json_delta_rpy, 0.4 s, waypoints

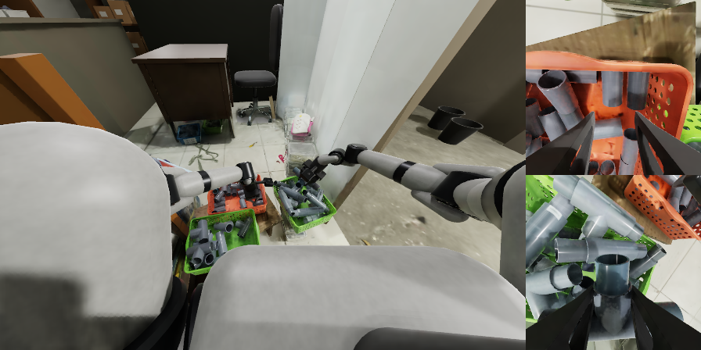R 526 -135 177, -2 40 -92, 67 68 29, 38. L 495 102 78, 1 -14 -99, -97 -23 2, 43. Base. Camera 64 60 700, 69 -1 -72, 0 -100 1

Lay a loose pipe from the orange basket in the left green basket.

{"right": {"position": {"x": 0.5, "y": -1.9, "z": -15.0}, "rotation": {"roll": -0.2, "pitch": -0.6, "yaw": 0.1}, "grip": 0.00}, "left": {"grip": 0.49}}
